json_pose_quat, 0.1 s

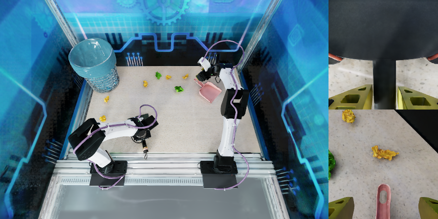R 580 -245 143, 53 48 -70, 76 -64 13, 56. L 185 132 24, 23 7 -97, 26 -97 -1, 20. Camera -171 -9 967, 50 1 -87, 0 -100 -1
{"right": {"position": [0.580, -0.245, 0.143], "rotation": [0.107, -0.824, -0.413, -0.373], "gripper": 0.056}, "left": {"position": [0.185, 0.132, 0.024], "rotation": [0.021, -0.984, -0.129, -0.121], "gripper": 0.020}}

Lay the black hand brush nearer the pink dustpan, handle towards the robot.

{"right": {"position": [0.579, -0.245, 0.139], "rotation": [0.109, -0.827, -0.413, -0.367]}, "left": {"gripper": 0.000}}
